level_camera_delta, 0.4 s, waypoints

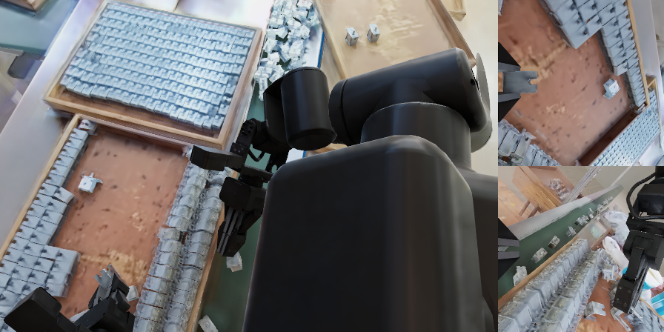R -38 647 137, -33 45 -83, -62 56 55, 6. L -241 656 67, -20 70 68, 79 -29 54, 21. Camera 830, 0 91 42, 100 0 0

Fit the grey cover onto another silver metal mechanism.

R499472509491497496494 L520484507509515503479
